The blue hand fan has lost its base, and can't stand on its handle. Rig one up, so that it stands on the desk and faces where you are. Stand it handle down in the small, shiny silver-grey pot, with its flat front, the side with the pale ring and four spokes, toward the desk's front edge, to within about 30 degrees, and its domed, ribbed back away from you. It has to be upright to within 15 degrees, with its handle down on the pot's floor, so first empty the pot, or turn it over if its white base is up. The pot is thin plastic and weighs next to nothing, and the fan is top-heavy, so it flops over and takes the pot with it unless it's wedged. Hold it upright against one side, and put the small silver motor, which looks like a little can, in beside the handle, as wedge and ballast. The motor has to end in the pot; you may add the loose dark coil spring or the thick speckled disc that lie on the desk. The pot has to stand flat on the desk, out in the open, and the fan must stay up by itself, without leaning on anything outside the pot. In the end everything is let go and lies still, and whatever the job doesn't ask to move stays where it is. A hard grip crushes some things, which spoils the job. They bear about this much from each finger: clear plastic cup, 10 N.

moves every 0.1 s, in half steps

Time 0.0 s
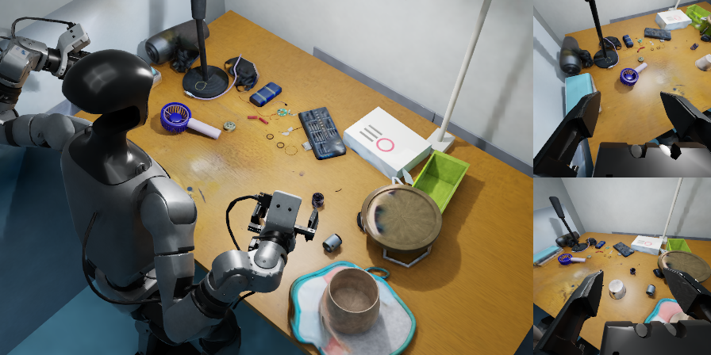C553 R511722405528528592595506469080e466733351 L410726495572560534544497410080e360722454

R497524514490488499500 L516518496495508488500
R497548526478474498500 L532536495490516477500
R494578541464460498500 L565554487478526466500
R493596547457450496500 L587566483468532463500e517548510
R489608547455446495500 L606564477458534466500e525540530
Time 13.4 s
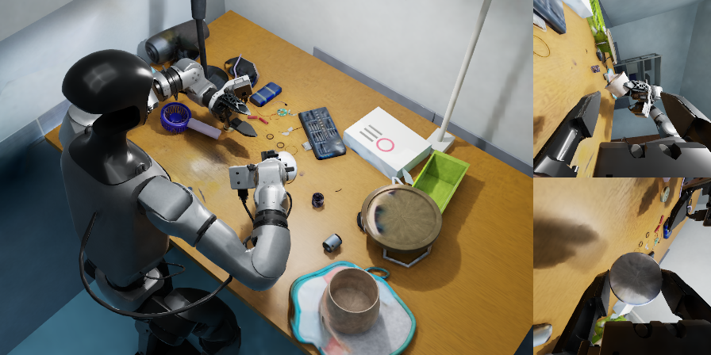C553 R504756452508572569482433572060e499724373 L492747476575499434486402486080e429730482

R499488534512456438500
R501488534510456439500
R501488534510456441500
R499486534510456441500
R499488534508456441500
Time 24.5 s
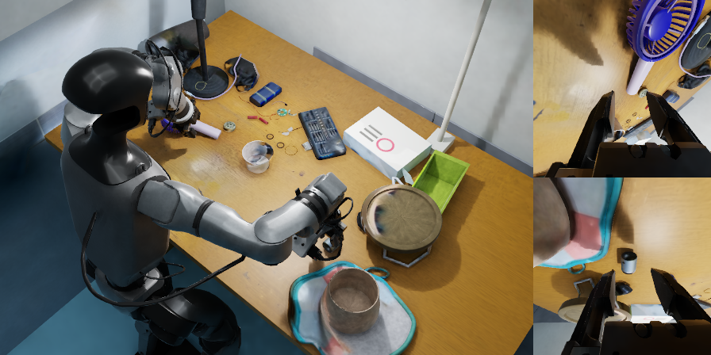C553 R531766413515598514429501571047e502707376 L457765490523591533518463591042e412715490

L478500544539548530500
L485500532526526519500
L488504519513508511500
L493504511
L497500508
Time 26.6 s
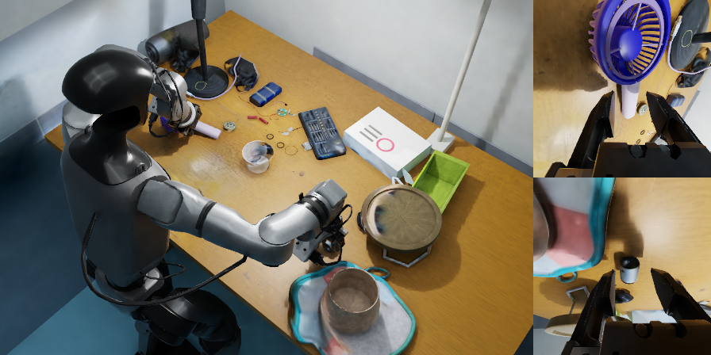C553 R533773415515598515430500571047e503711378 L455772499516586548540450577042e416713490

R504520498 L505512508e506486499
R502518500 L505514506e508484497
R504518498 L502516504
R502516498 L500518500
R502512496 L506508501
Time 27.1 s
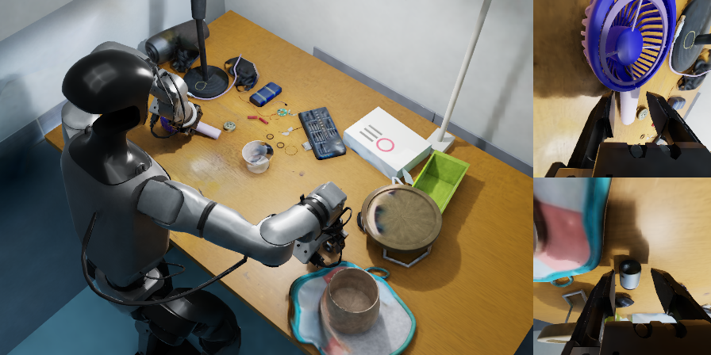C553 R533776415515598515430500571047e503713379 L455774501516586549539449577042e417711489

R500508496 L506504497
R500506496498500500460 L504504498500502498460
R500506496498500500460 L504502498500502498460
R500506496498500500468 L504502498500502498473
R500506496498500500474 L502502498500500498476
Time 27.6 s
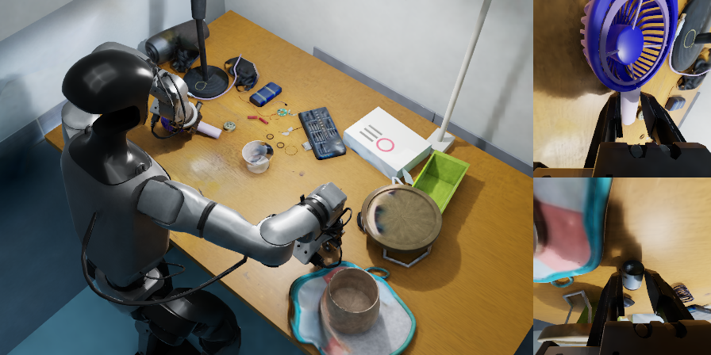C553 R533776415515598515430500571028e503713379 L455774501517586549539449576025e417711489

R498504498498500500474 L502502498500500500476
R498504498498500500474 L500502498500500500476
R498504498
R498504498
R498504498
R498504498
R498504498
R498504498
R498504498
R498504498
R498504498
R498504498
R498504498
R498504498
R498504498
R496474500 L502470498498498498490
R492444503 L502440496496496496490
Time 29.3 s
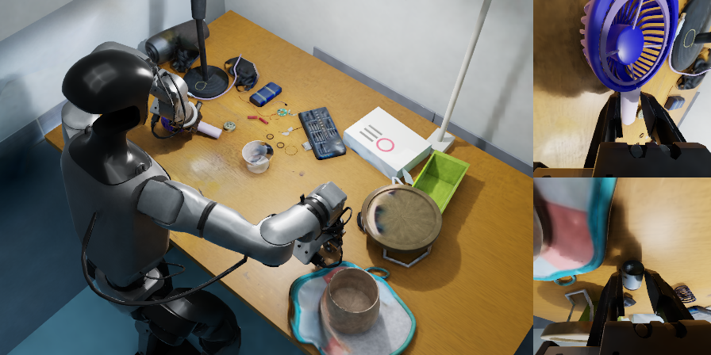C553 R534776415516598514430502571028e503713379 L456774501517586549539449577025e417711489

R480426518505508510490 L510434481478478484490
R471422533514518517490 L519446466463460474490
R455454551519534532490 L525466453450448465490
R448478560523544544490 L534466454450446461490
R445494568521550552490 L536470456448446459490
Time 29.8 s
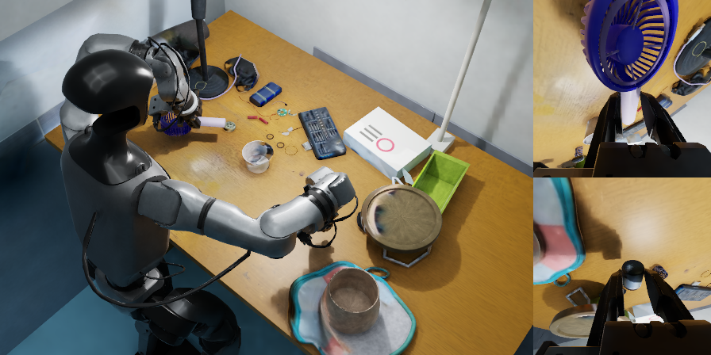C553 R526765422502598519447485583028e504709381 L459764493523593528503470595025e411706489

R447492572520552554490 L538472456446446459490
R451486573518552556490 L538474460444446461490
R455484573516552559490 L540472460444446461490
R459480575514550561490 L543472464444446461490
R463478574512548561490 L545472463442446462490
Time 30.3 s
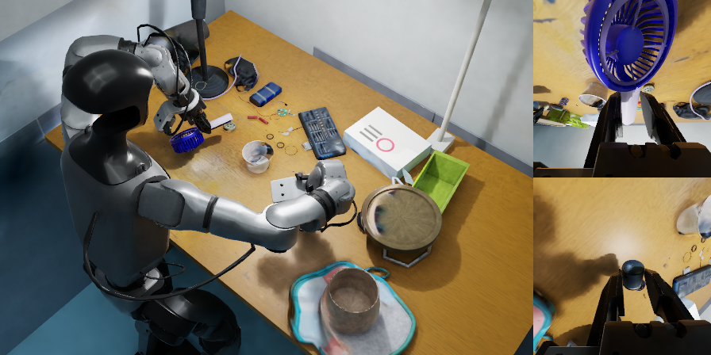C553 R516765436472591531492465593028e506714387 L465761485541591503461515591025e404708490

R469478573512548561490 L547474463442448464490
R473478573510548561490 L549472465440448464490
R475480575510548563490 L547470469440448466490
R479480572510548563490 L547468471438450464490
R479478572510546563490 L546466475438450466490
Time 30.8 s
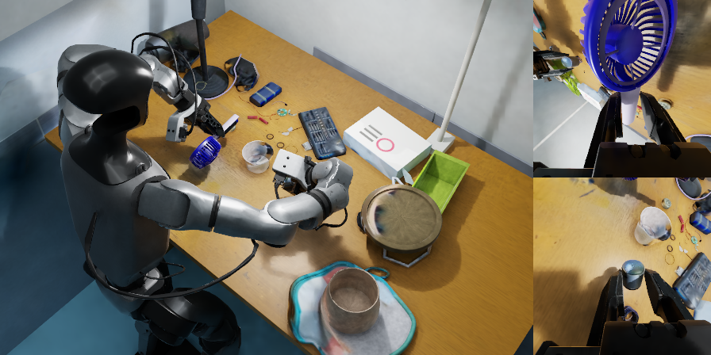C553 R509764450448571549540470587028e505721394 L473759477562577485439560553025e399713489

R483476574510544563490 L544466479438450466490
R487472574509540565490 L543460484438450468490e485536495
R493470571507538566490 L539460486436450468490e485538493
R500468558506532560490 L539452488438450466490
R503468548505526552490 L539448488438452466490
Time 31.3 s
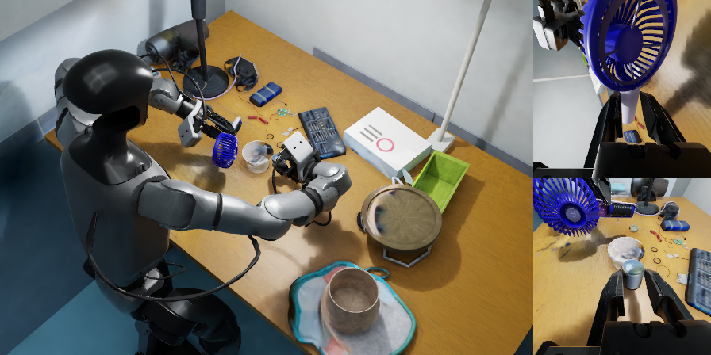C553 R505763464438543565571496571028e503728402 L480755474582554482444583493025e396721488

R503472532507514531490 L533452491437454470490
R508474517505508514490 L529454493435454470490
R505478512506502503490 L528454495433456473490
R501478510506500501490 L528454495433458475490
R501478510508500499490 L530456499431458475490e517554488
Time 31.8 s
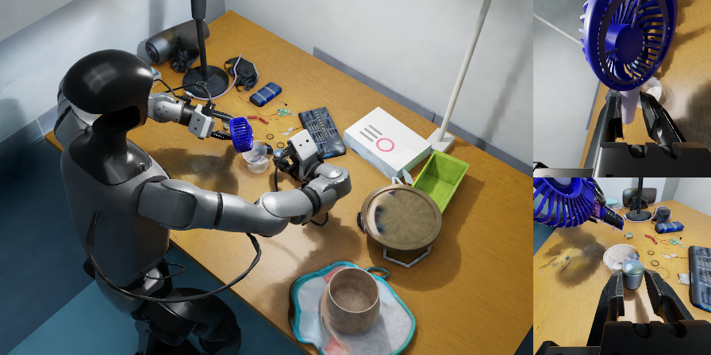C553 R506762466437537568574503567028e502729404 L486749473594532493470571436025e397729486

R501478510508500499490 L528460499431458477490e522562484
R501484508506500499490 L529464505432458479490
R501490506 L529466509434460481490
R500494502 L529482505430462483490
L529494505428462485490
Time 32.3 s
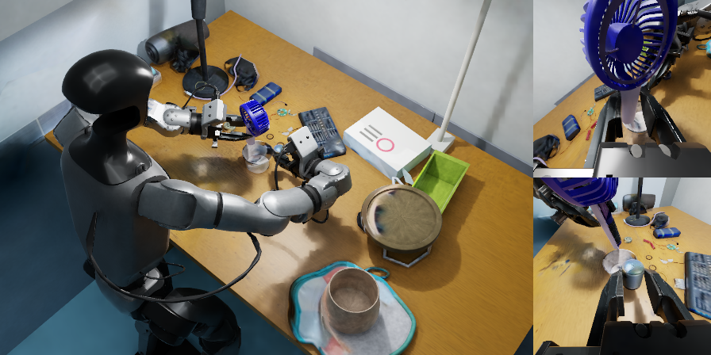C553 R506759467437535569574501567028e502729404 L492747472597522508502527404025e403742481

L523500506436466488490
L521500504447472491490
L511496505469482493490
L506490501487492495490e511514485
L502486500
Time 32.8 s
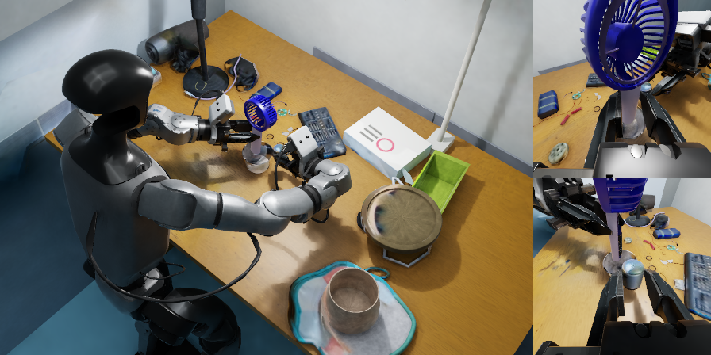C553 R506759467437535569574501567028e503729404 L495749473595524518519499402025e408749475

L502484498
L502482498501502494490
L502482496501502494490
L504484496501502494490
L502488496
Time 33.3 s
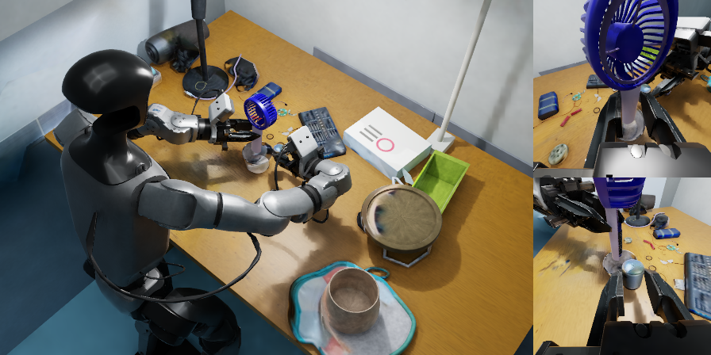C553 R506759467437535569574501567028e503729404 L495748473596523518519499402025e408750474

L502492498
L502496498
hold
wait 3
L498524498504500498490
L498546498506500495490
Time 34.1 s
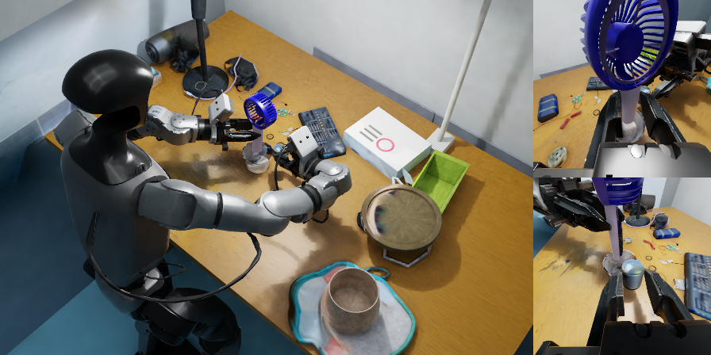C553 R506759467437535569574501567028e503729404 L495748473596521518518499402025e408750474

L498542496506500495490
L495536494509500491490
L493530491511500489490
L491526493509500491490
L491518489511502489490
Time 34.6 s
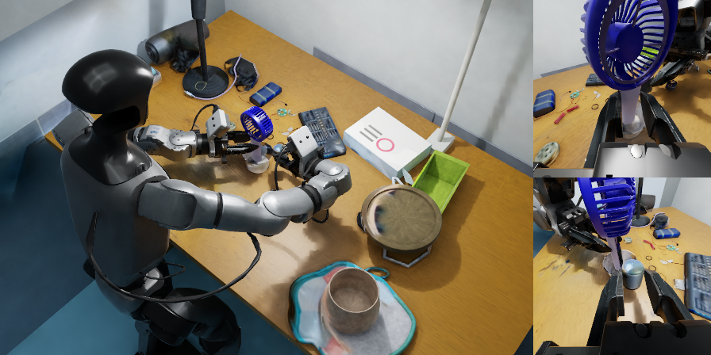C553 R506759467437535569574501567028e503729404 L494756472597513520519504402025e403754470

L491516487511502489490
L489520487511500489490
L493514491507500493490
L493512491506500495490
L493510489506502495490
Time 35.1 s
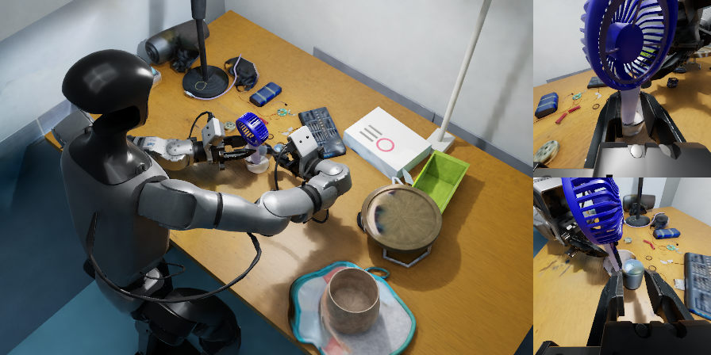C553 R506759467437535569574501567028e503729404 L492759471598505521520510403025e400755467

L491514487505502493490
L493514487505502493490
L493514489505502493490
L495510488504502496490
L495508490
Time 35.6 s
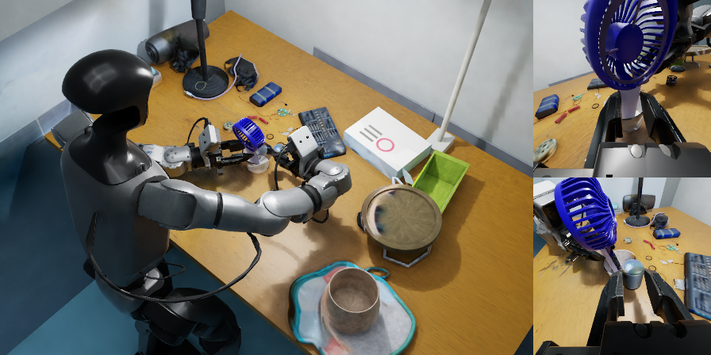C553 R506759467437535569574501567028e503729404 L491760470598500520520513403025e399756465

L497506492
L497506494
L497506494
L497506492
L497504494
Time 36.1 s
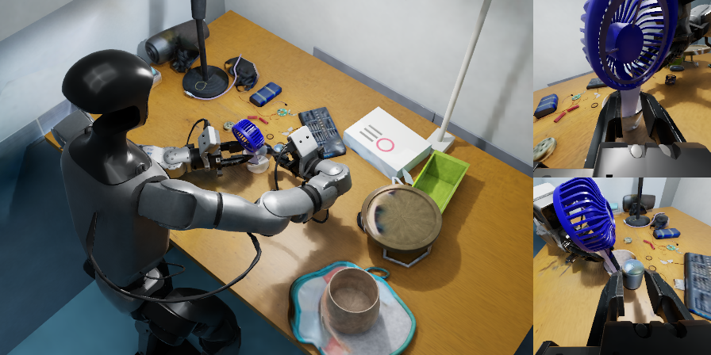C553 R506759467437535569574501567028e503729404 L491761469598500520519513403025e399756465

L500502496
hold
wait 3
R483500514 L500500498504500496490
R469500527 L502504496505500493490
R455504535500500502490 L502504498506498495490
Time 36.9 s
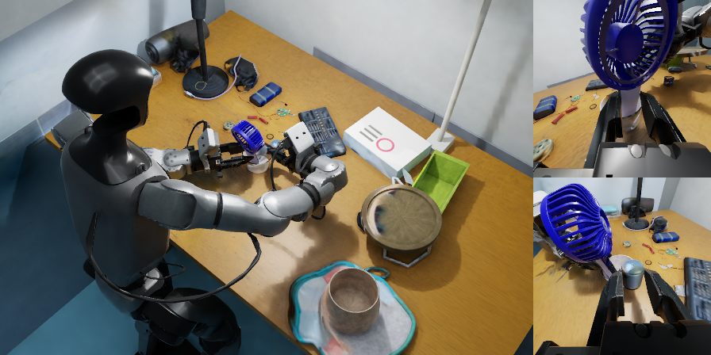C553 R504758469438534570575500566028e503728404 L491761468598497519519513403025e399756464

R453512533 L500506500
R460520526 L498504502
R466526522 L500504502
R477530512 L500504502
R487528507
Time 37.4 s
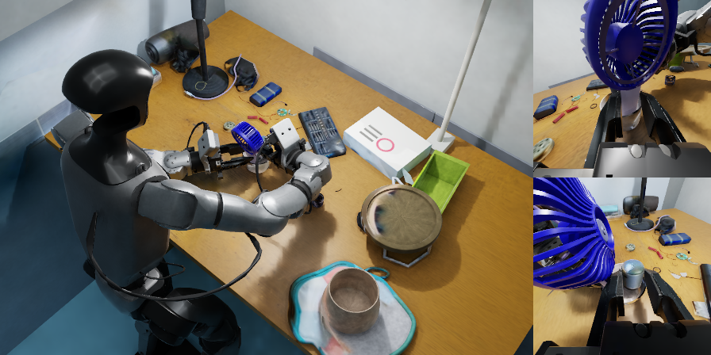C553 R496761475437534570575502566028e502730405 L491761468598497520520515403025e399757464

R494528503
R496528500
R498520498
R498512498
R496506498500498498514
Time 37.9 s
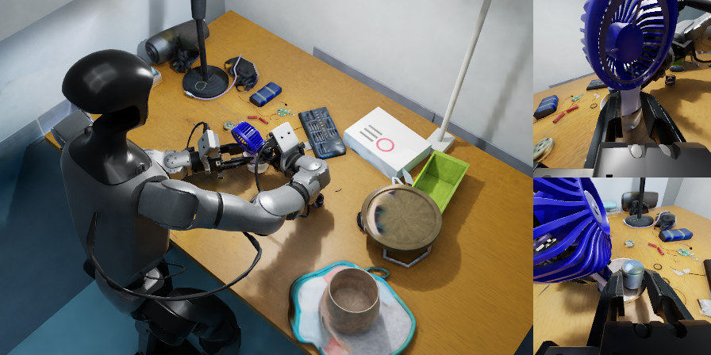C553 R496765476438534571576501565028e500732407 L491762469598497520520515403025e399757464

R496506498500498498505
R494506499
R494506497
R496504498
R498502498
